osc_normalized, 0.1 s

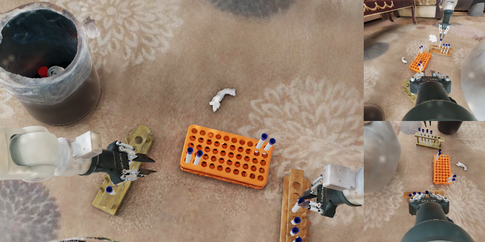R 389 -210 163, -4 33 -94, 99 12 0, 14. L 353 144 203, 33 -62 -71, -88 -47 -1, 25. Camera 87 -15 1212, 36 12 -92, 31 -95 0

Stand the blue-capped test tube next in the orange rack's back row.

[0.003, -0.005, 0.094, 0.000, 0.000, 0.000, 1.00, 0.037, -0.054, 0.003, 0.000, 0.000, 0.000, 0.49]
